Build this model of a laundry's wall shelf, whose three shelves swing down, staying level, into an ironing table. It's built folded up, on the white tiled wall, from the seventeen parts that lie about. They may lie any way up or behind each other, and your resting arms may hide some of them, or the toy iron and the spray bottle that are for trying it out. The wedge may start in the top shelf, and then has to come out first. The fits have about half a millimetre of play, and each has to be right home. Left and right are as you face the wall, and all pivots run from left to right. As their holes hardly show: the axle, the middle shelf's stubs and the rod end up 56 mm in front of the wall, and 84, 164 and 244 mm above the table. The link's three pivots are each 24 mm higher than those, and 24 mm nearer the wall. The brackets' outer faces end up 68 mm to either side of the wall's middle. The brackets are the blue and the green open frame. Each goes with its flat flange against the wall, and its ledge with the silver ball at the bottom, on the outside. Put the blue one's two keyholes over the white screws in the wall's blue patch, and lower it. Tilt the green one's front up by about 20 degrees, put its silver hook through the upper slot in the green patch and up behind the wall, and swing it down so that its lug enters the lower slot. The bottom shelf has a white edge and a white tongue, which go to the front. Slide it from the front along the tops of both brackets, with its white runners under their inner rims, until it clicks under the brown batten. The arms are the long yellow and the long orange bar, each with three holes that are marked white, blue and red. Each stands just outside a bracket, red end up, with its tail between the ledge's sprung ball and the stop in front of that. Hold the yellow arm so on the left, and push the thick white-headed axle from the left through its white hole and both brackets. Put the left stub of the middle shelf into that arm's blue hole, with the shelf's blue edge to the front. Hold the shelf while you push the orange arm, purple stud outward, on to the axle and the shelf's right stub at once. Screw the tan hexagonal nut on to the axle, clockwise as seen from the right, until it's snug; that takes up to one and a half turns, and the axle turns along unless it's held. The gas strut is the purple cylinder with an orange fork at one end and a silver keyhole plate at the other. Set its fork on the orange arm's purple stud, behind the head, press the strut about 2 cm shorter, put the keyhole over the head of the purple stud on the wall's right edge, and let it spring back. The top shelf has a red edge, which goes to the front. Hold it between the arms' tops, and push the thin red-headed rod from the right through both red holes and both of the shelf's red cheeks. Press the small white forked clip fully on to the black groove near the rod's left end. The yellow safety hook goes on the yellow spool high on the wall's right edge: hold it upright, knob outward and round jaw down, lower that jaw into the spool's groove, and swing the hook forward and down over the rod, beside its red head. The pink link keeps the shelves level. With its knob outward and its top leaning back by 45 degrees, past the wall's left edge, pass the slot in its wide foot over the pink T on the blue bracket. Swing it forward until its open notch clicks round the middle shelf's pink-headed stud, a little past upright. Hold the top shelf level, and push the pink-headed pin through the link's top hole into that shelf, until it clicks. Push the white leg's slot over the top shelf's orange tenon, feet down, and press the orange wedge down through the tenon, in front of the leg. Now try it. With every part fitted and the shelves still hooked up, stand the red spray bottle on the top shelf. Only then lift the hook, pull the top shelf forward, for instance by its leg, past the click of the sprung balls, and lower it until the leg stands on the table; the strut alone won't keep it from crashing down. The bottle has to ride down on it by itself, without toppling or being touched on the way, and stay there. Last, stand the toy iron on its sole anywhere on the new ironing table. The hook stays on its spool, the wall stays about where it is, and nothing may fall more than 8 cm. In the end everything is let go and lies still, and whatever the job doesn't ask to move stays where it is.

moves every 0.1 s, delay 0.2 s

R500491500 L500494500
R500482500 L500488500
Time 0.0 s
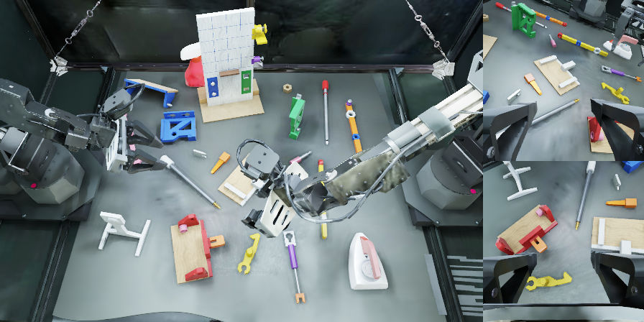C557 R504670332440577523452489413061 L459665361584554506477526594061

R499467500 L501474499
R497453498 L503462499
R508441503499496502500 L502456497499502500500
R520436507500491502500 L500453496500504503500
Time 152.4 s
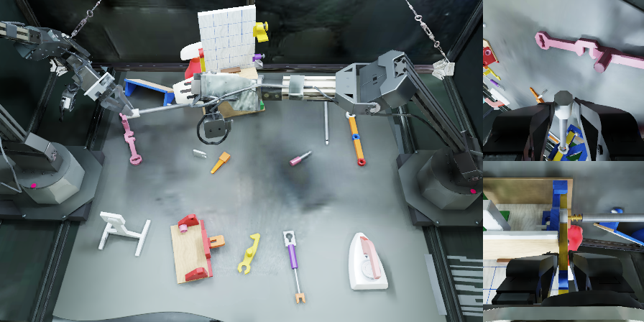C557 R478670417487572568598500520010 L431682404560572465518445418019

L502498505
L500498505
L500498505
L500499504
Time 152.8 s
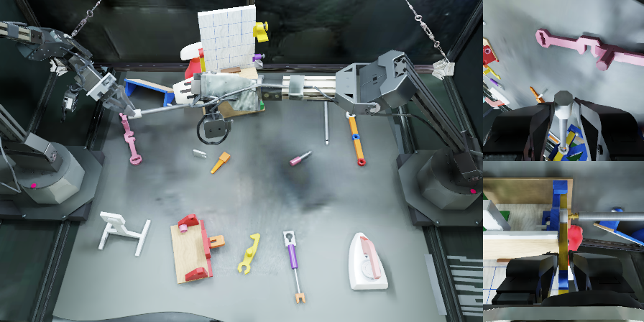C557 R478670417487572568598500520010 L432682404560572465518445418019

L500499504
L500499504
L500499503
hold
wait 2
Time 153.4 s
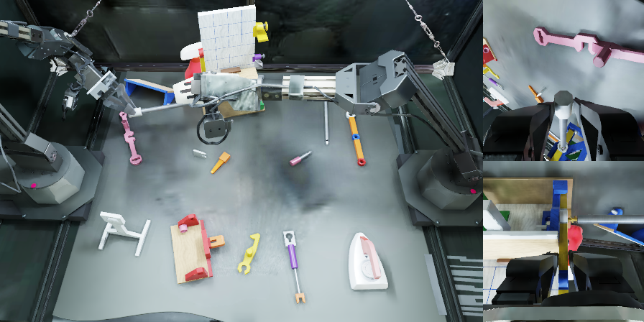C557 R478670417487572568598500520010 L432682405560572465518446418019

L503500501
L506500501
L508500502
L509500502
L509500502
L510500502
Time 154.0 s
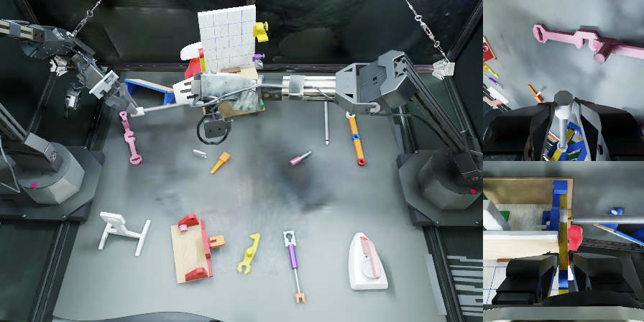C557 R478670417487572568598500520009 L433682406560572465518446418019

L510500502
L509500503
L510499503500500499490
R500500500 L500500500500500500490
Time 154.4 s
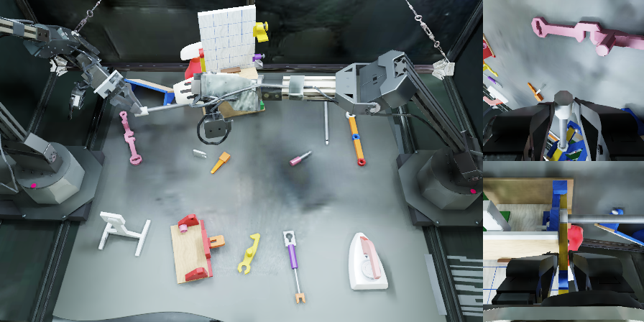C557 R478670417487572568598499520009 L436682406560572465517446418019

R500500500 L500500500
hold
hold
hold
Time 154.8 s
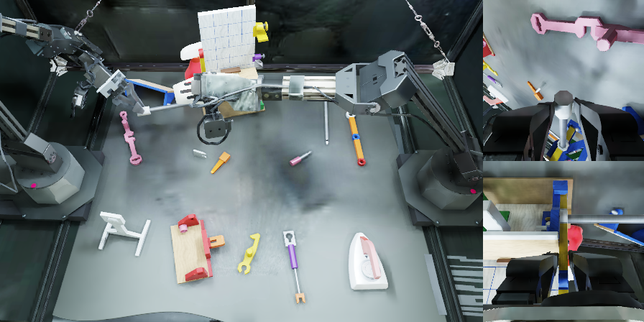C557 R478670417487572568598499520010 L437682406560572465517445418019

L502500500
L505500501
L507500501
L508500502500500499490
L508500502
L509500502500501498490
L500500500500500500490
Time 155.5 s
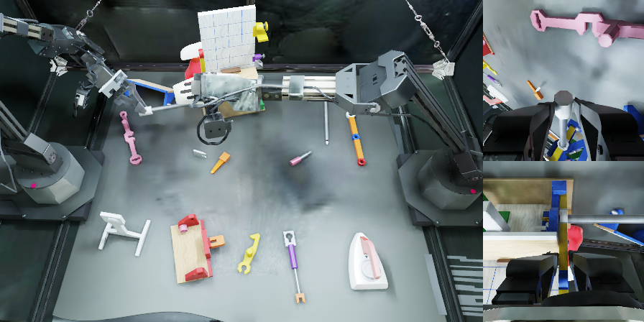C557 R478670416487572568598499520009 L438682406560572464517445418019

L500500500
hold
hold
L502499500
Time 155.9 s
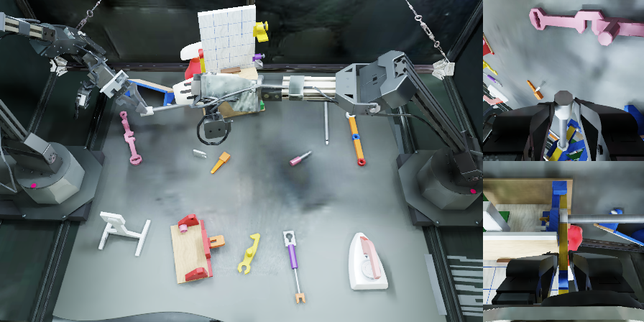C557 R478670416487572568598499520010 L439682407560572464517445418019

L505499501
L508499501
L509498502
L510498502
L510498503
L508499502
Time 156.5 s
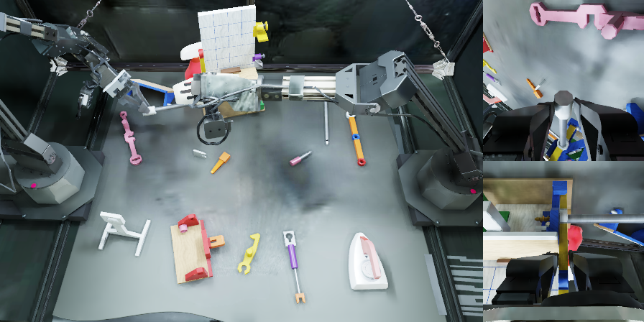C557 R478670416487572568598500520010 L441682407559572464517445418019

L508499502
L509499502
L510499503
L510499503
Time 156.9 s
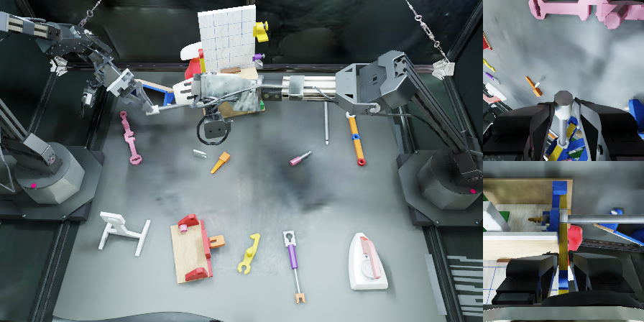C557 R478670416487572568598500520010 L443682407559572464518445418019

L511499503
L511499503
L508499503
L508499502
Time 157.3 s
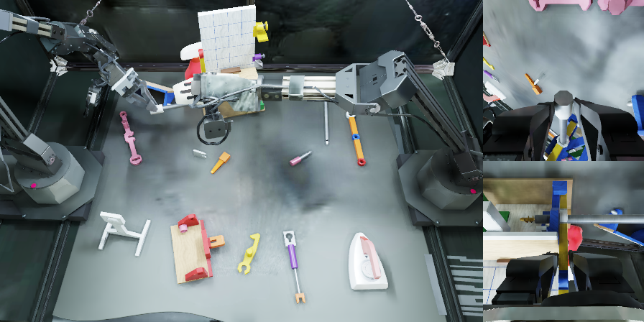C557 R478670416487572568598500520010 L446682408559572464518445418019

L509499503
L511500503
L511499503
L511499503
